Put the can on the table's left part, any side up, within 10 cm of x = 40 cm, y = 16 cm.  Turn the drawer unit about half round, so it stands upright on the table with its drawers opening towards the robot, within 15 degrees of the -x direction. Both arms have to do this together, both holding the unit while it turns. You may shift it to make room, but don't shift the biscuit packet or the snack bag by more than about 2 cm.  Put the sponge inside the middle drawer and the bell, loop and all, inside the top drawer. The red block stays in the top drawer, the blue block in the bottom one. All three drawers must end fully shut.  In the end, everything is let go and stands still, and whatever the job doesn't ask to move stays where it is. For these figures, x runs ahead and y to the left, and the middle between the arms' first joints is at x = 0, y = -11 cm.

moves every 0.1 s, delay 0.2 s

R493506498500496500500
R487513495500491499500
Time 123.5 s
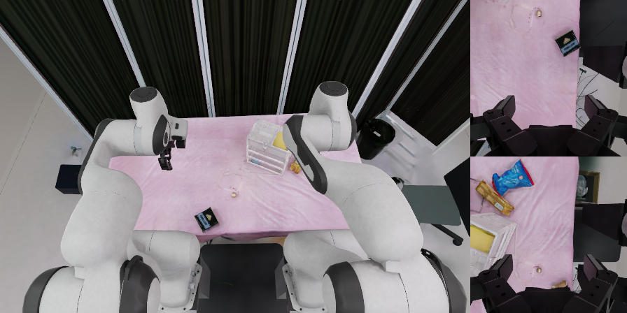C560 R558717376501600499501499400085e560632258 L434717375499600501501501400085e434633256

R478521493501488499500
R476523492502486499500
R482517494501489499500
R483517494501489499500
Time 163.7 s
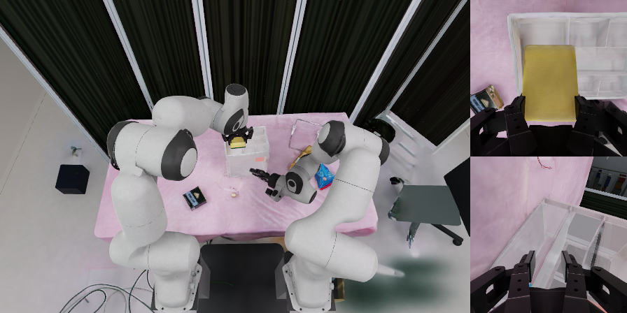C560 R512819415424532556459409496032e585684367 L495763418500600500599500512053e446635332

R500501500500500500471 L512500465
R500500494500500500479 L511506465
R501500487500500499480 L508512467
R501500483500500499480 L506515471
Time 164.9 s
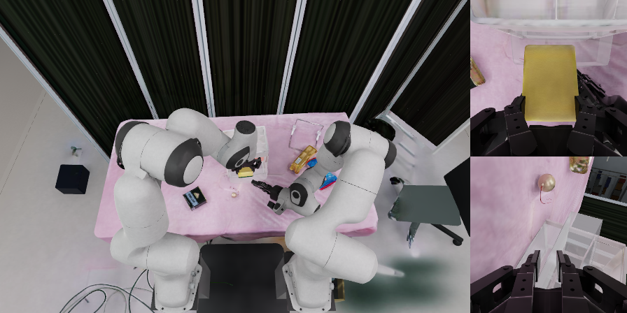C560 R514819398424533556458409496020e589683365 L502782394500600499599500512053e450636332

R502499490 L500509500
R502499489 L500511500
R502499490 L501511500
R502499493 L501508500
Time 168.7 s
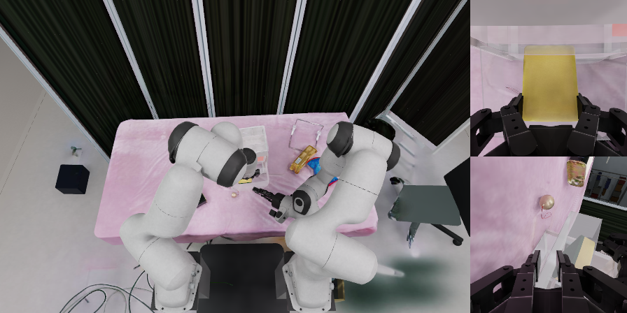C560 R515819389424533556458409496020e591683364 L501811401498598520599500511068e475656343

hold
hold
hold
hold
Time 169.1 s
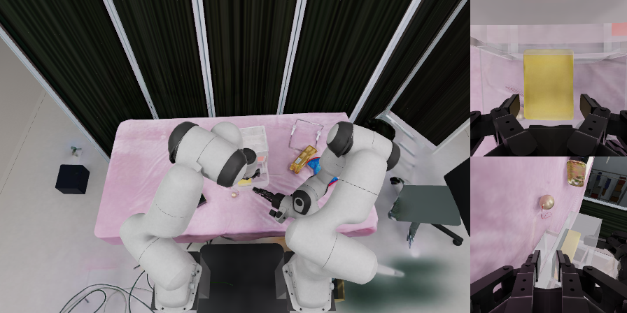C560 R515819389424533556458409496020e591683364 L501811401498598520599500511074e474654342

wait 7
L500489495
L501478489
L500473488497500500500
L500478492496500500500
L498484498494499500500
L498485497492498499500
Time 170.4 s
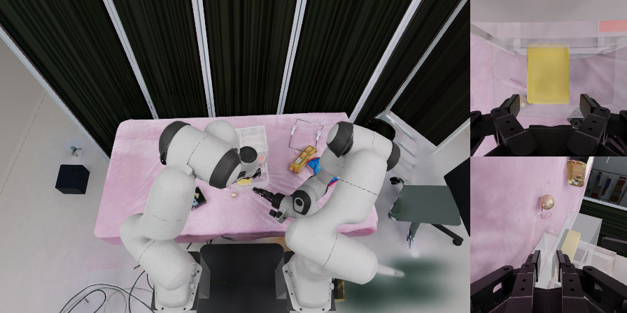C560 R515819389424533556458409496020e591683364 L502802398498598519599500511074e470649339

R499500513 L499491493492492498500
R498500527 L495498496495486498500
R496501538 L494509493497485498492
R494502537 L496510493497485498492
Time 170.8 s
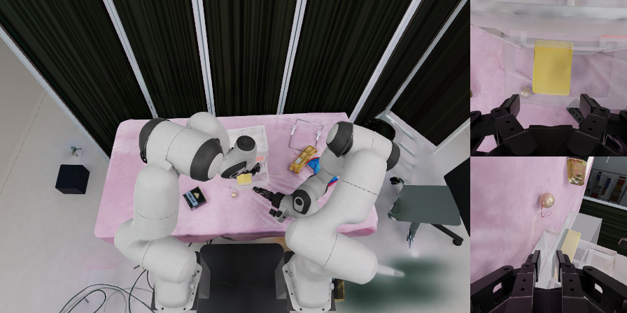C560 R515818392424532556458409496020e591683364 L500797397499600510598499521074e460644340

R496502519 L498505498499491499494
R497502519 L496506498499491499500
R496502525 L496509497499486499500
R496503530 L493513495499484499492
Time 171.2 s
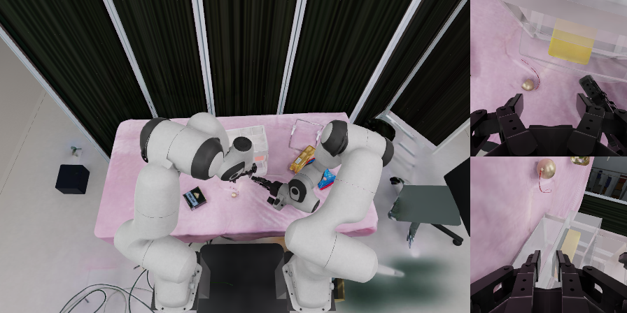C560 R513818404424533556458409496019e586682366 L498800395499600506591498541066e461646341

R496503524 L494513496499484499492
R497503511 L495511496499484499490
R498503508 L494511497499485499500
R498503505500499500514 L494512496500485499493
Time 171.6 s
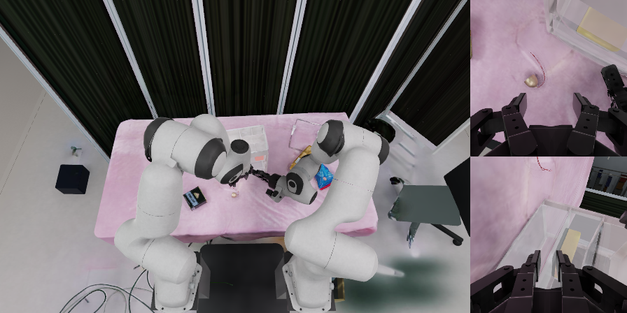C560 R512818414424533556458409496019e584683367 L495805393499600504580498559057e462647343

R498503502500499500512 L494512495499484499500
R498503500500500500512 L494512496499484499492
R498500500500500501506 L494511497499484499500
R499497490 L494512497499484499493
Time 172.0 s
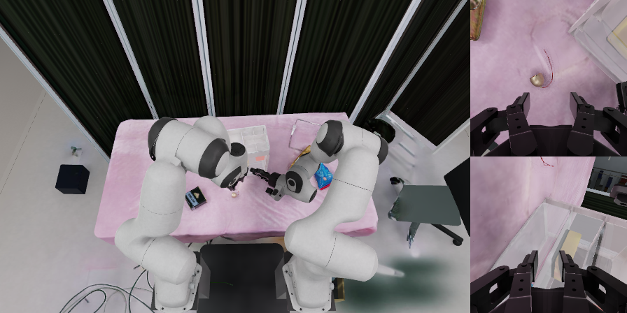C560 R512819416424533556457410496029e584683367 L492809391499600502564499577049e464650345

R500495480 L493512496499484499500
R501483484 L495510497500486500493e507507503
R503476496 L496508497500490500500e507505501
R500475503 L498506497500492500500
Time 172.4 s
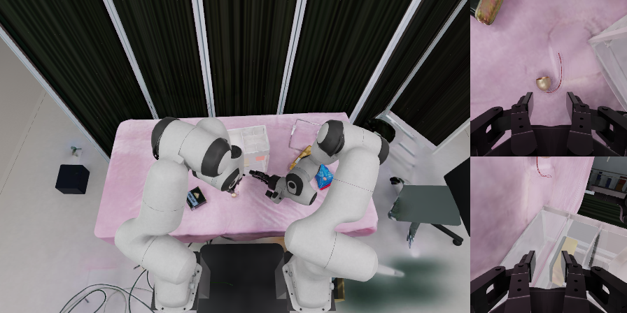C560 R512817410424532556458409496032e584681366 L488814390500600501541499591041e465653347

R498483499 L498505498500494500500
R499489497 L498504499500496500500
R501490499 L499503500500497500500
R500489501 L499503500500497499500
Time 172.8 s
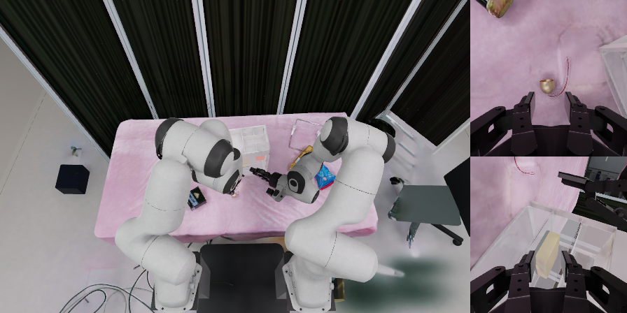C560 R512810411424533556458409495032e584674363 L487816389500600500533500594038e466654347

R500491500 L500503500500497499500
R500492499 L500503500499497500500
R500492499 L500502499
R500491500 L500502499500498500500
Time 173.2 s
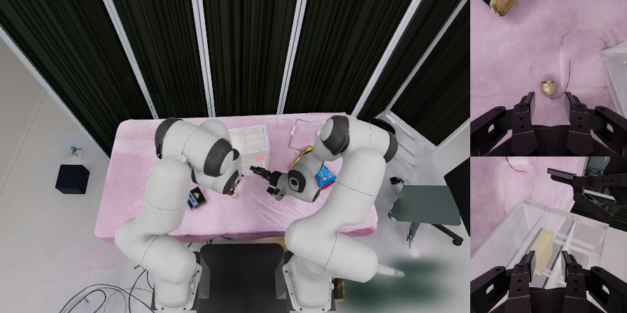C560 R512806411424532556458409495032e584671362 L487817389500600500529500596038e466655348

R500494500 L500502500
R500498500 L500502500
hold
hold
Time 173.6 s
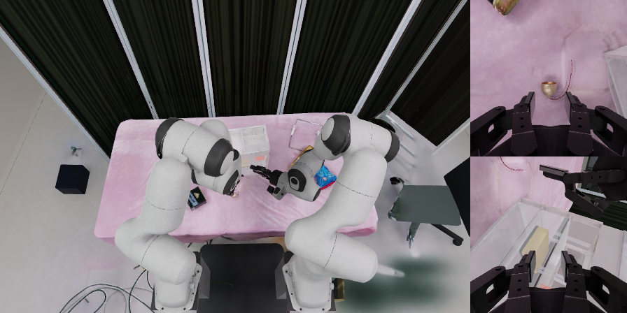C560 R512804411424532556458409495032e583668361 L486817389500600500527500596038e466655349

hold
R499500504 L501513499500501500500
R499500508 L501523499500503500500
R499500508 L501520500
R499501508 L501513501
R498501508 L501509501
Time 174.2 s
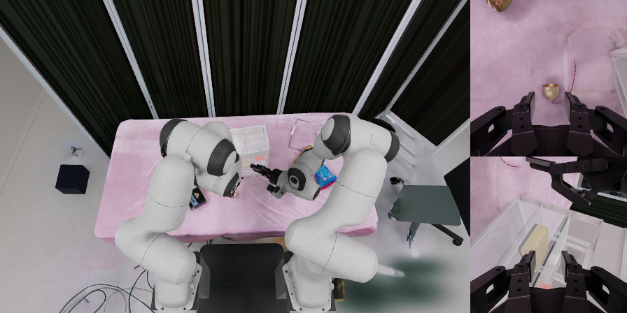C560 R512803413424532556458409496032e583668361 L487824388500600500529500596038e468660351

R498501507 L500509500
R498501503 L500511500
L501508501
L500509500
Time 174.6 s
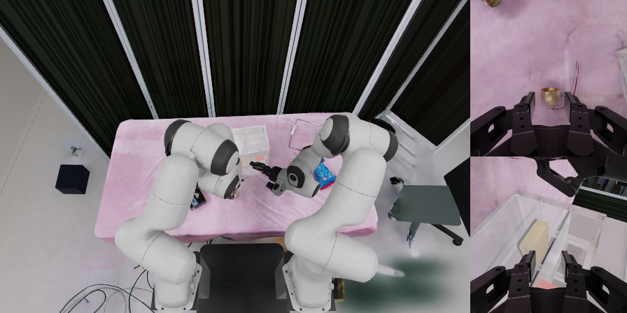C560 R512803416424532556458409496032e583669361 L487828388500600500529500596038e470664354

L500507501
L500505500
L501505501
L501507500
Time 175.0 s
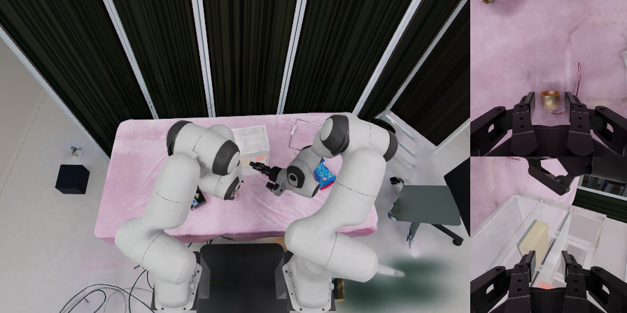C560 R512803416424533556458409496032e583669362 L487830388500600500529500596038e470667355

L500508500
L500506500
L500502501
hold
